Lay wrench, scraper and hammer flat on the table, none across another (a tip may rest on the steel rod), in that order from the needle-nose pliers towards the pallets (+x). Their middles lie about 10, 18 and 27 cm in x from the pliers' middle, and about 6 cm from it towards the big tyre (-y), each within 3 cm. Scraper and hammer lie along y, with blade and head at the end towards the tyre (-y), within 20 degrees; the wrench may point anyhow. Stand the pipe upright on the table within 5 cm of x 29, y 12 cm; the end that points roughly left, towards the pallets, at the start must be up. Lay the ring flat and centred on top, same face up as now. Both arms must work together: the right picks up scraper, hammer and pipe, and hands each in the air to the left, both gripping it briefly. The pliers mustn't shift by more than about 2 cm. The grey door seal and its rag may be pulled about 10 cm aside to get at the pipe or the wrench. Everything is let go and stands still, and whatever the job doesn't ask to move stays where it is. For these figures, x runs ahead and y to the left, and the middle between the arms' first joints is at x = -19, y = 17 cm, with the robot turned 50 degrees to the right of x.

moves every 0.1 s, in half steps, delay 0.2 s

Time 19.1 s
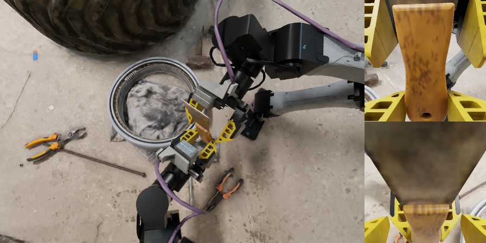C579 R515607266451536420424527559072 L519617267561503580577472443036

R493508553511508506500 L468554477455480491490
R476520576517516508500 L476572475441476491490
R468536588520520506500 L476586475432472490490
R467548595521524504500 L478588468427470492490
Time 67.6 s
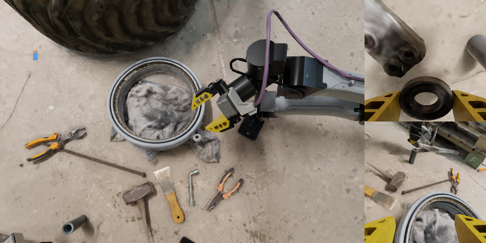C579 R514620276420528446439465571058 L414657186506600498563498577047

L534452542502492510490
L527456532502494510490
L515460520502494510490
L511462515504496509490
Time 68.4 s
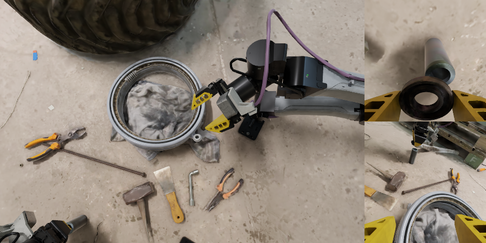C579 R514620276420528446439465571058 L421654196506600497561499579047

L501464506505500511490
L499468507505500511490
L498478505503500507490
L497492503
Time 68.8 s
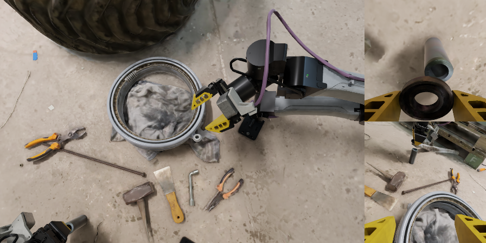C579 R514620276420528446439465571058 L421650196502600499561500579047

L496500502
L496500502
L496500502
L496500502
L496500502
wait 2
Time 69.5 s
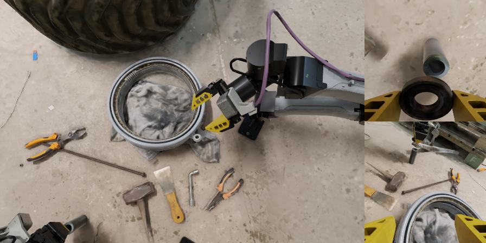C579 R514620276420528446439465571058 L421649196501600499561500579047

hold
L500504500
L500504500
L500504500
L500504500
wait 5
L498520512501498502490
L496534526
L503552523
L507562517499500498490
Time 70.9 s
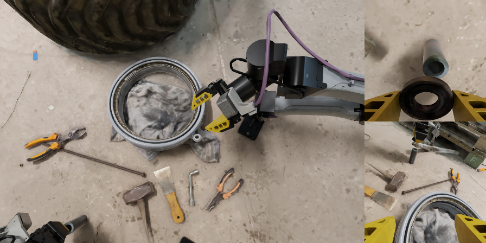C579 R514620276420528446439465571058 L421650198501600499561500579047

L504552505
L496534502
L494522502
L496518502
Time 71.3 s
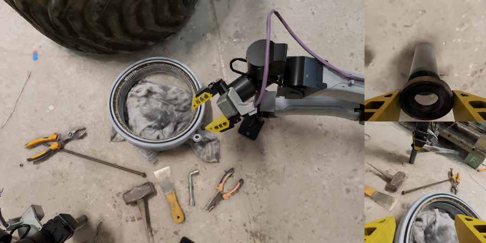C579 R514620276420528446439465571058 L423657200503600499561500579047

L500514500
L502510499
L501510497
L503510497
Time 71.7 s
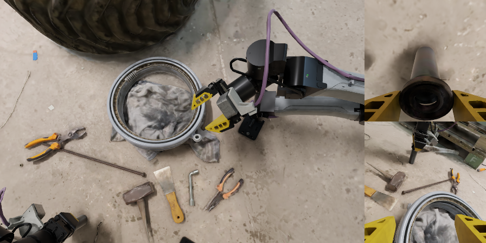C579 R514620276420528446439465571058 L422658200502600499561500579047

L503508497
L501504497
L500500500
hold
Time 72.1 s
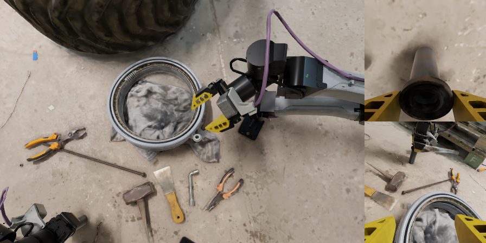C579 R514620276420528446439465571058 L422659200502600499561500579047

hold
L500498500500500500523
L499498498500500500523
L500498500500500500521
L502496499
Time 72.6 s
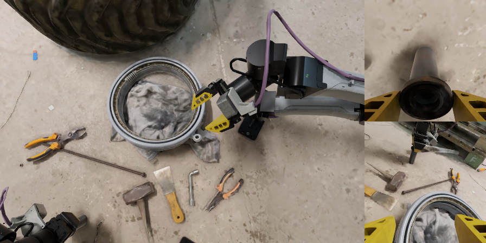C579 R514620276420528446439465571058 L422660200502600499561500579068

L506480498499500498500
L510464493498500496500
L507438497
L504416498
L502416499
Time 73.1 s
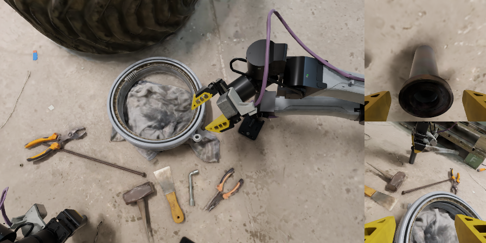C579 R514620276420528446439465571058 L422656200502600499561500579068

L507430495499500498500
L510452493
L511466495
L507478497498500496500
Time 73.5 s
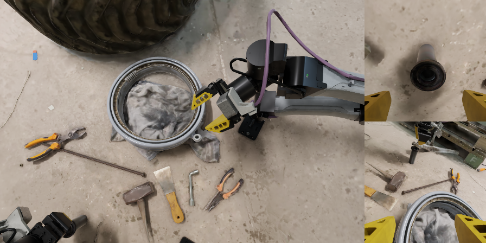C579 R514620276420528446439465571058 L421646200500600500561500579068

L506486498
L504492498
L501492497
L500492500
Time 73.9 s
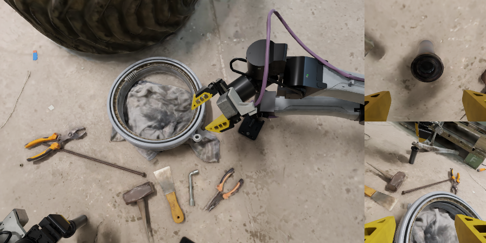C579 R514620276420528446439465571058 L422644200501600499561500579068

L500492500
L500494500
hold
hold
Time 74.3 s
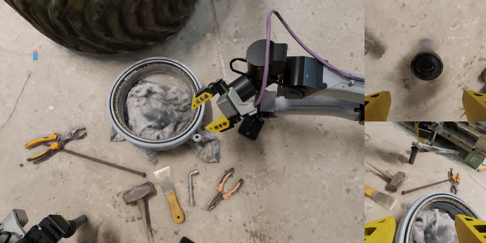C579 R514620276420528446439465571058 L422643200500600500561500579068

hold
hold
hold
hold
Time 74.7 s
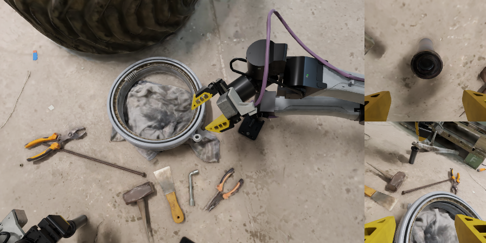C579 R514620276420528446439465571058 L422643200501600499561500579068

hold
hold
hold
hold
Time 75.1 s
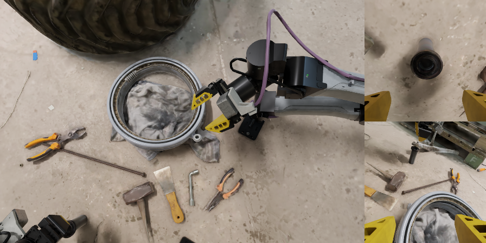C579 R514620276420528446439465571058 L422643200502600499561500579068

hold
hold
hold
hold
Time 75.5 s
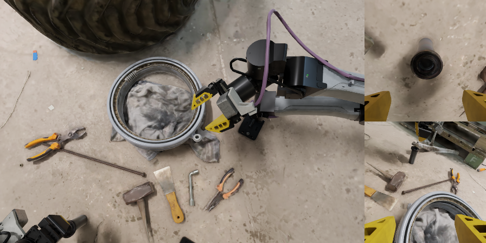C579 R514620276420528446439465571058 L422643200502600499561500579068

hold
hold
hold
hold
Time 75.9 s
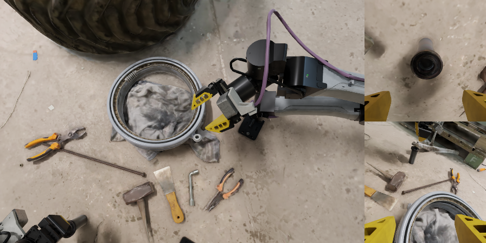C579 R514620276420528446439465571058 L422643200502600499561500579068

done
